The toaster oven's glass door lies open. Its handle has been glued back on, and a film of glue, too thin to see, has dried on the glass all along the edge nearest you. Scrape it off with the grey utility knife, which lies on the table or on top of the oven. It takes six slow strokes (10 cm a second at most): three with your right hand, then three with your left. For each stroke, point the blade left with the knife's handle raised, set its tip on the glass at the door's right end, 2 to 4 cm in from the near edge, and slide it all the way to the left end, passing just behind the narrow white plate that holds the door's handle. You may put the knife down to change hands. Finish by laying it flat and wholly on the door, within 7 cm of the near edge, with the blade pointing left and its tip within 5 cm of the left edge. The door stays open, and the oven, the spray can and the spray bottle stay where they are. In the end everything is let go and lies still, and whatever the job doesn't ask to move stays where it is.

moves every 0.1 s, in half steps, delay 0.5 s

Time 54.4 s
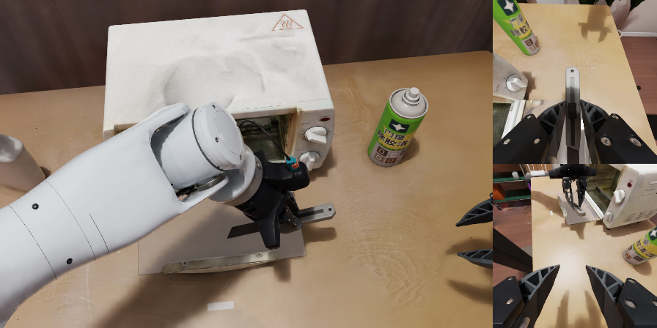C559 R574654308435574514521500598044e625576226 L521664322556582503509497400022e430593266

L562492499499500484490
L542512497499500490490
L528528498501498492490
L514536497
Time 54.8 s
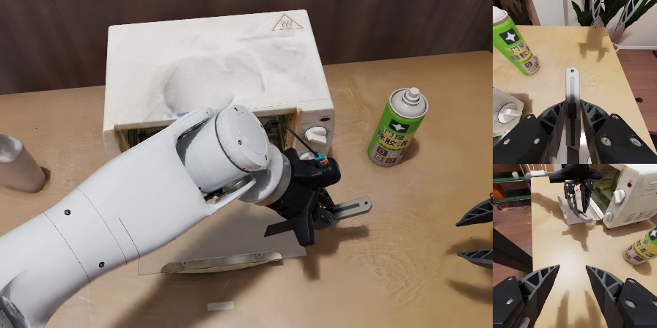C559 R574654308435574514521500598044e625576226 L534661323566575505510498400022e436598266

L504534496
L492522497
L484512495
L470508496
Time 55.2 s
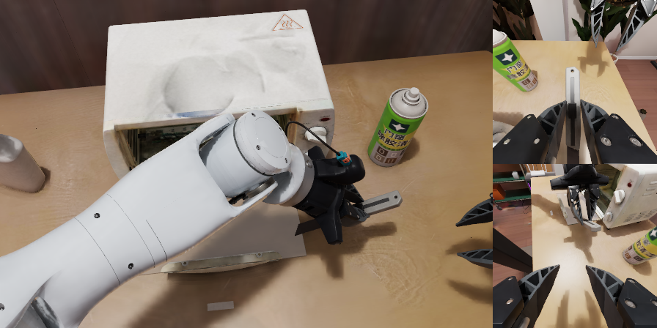C559 R574654308435574514521500598044e625576226 L544661323573568505510497401022e441602266

L462508495
L460506493
L463506491
L462506493
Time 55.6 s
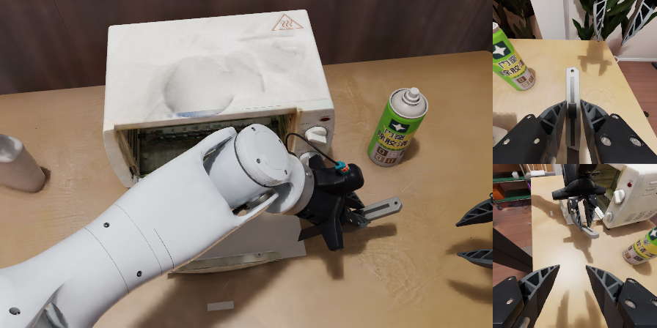C559 R574654308435574514521500598044e625576226 L543665323573568505510497401023e441604265

L460506493
L460506493
L460506493
L462506493
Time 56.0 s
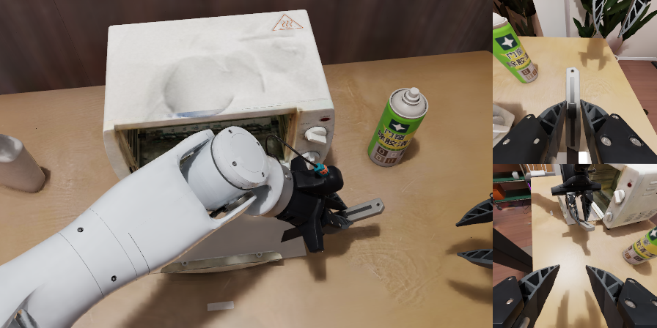C559 R574654308435574514521500598044e625576226 L536665322573568506510497401023e435603263

L462506493
L461504491
L460504493e475508482
L460506493e477508482
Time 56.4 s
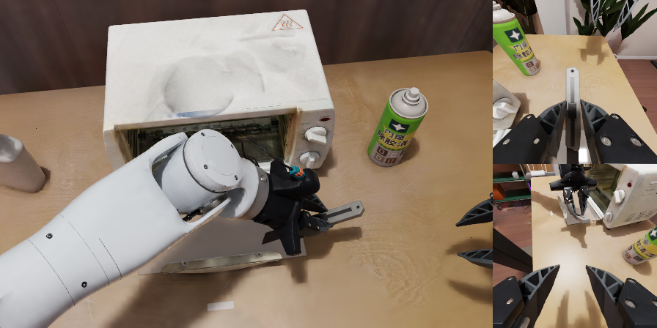C559 R574654308435574514521500598044e625576226 L528665322573568506510497401023e428603261

L462504493
L460506493
L462504493
L462504493
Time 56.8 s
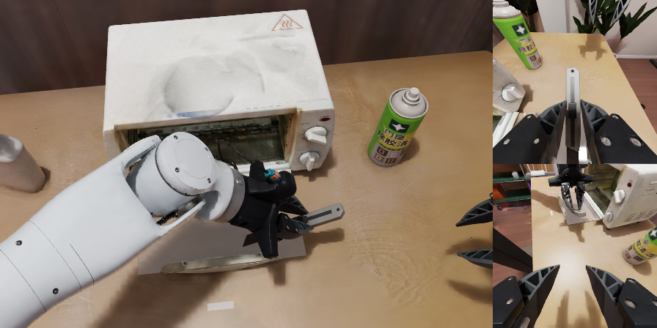C559 R574654308435574514521500598044e625576226 L519665321573568506510497401023e423602259

L462504495
L460506495
L460504493
L460504493
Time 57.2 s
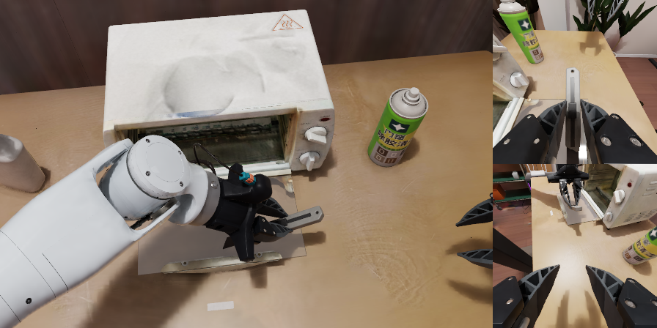C559 R574654308435574514521500598044e625576226 L512666320573568506510497401023e418602256

L462504493
L462506495
L460506495
L460506495
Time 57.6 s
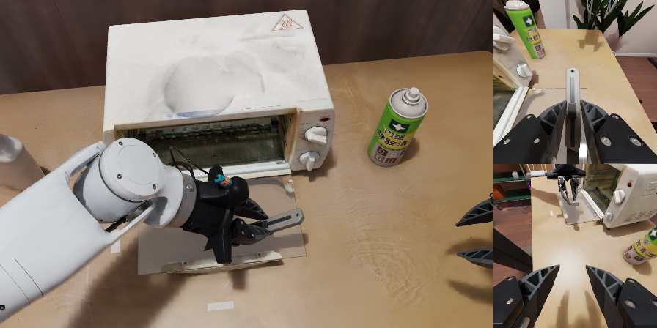C559 R574654308435574514521500598044e625576226 L504666319573568506510497401023e413601253

L460506495
L460504493
L460504493
L460504495e487506483
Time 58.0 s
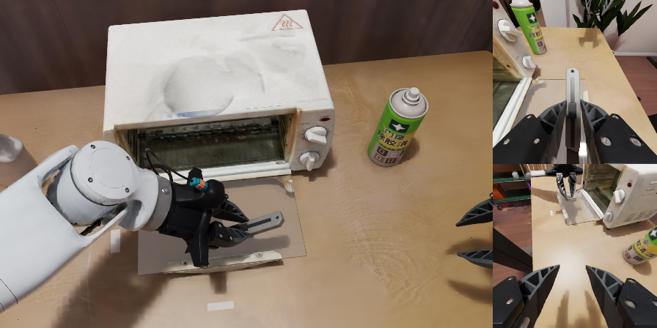C559 R574654308435574514521500598044e625576226 L496666318573568505510497401023e409600250

L460506495e487506483
L466506495
L472506496
L486490497
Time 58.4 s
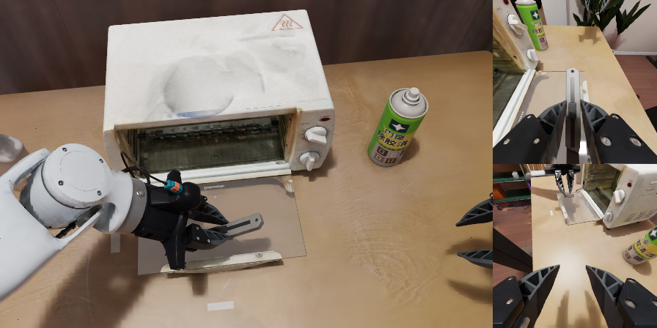C559 R574654308435574514521500598044e625576226 L488666318573568506510497401023e406599247

L494476498
L504468500
L508468503
L506480500
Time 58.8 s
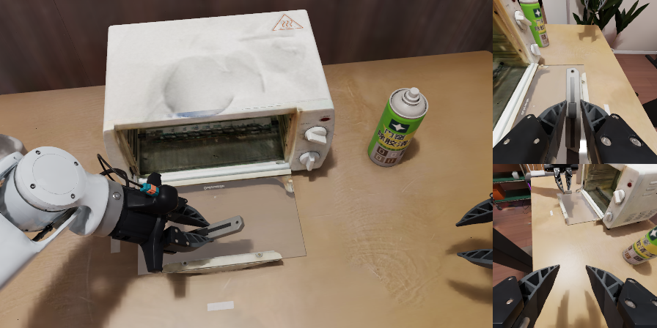C559 R574654308435574514521500598044e625576226 L482666317573568505510497401023e404599245

L502492500
hold
hold
L516500501
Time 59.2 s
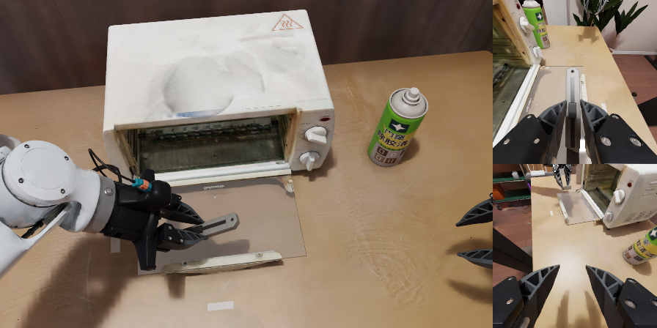C559 R574654308435574514521500598044e625576226 L482661317573568505510497401023e402597244

L534500503
L560498505500502496490
L572498506
L570500506500500496490
L570500506
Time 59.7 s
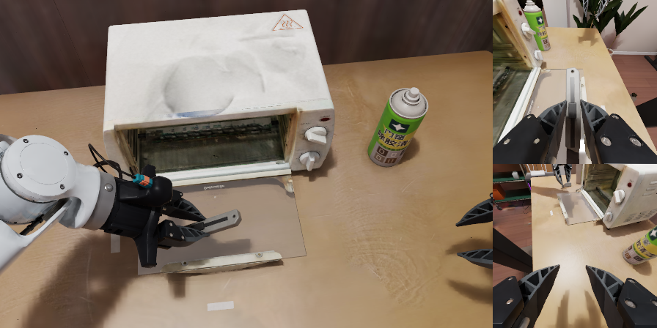C559 R574654308435574514521500598044e625576226 L482660317573568505511497401023e403597245

L574502506500500496490
L576500504
L574502504
L576500506500500496490
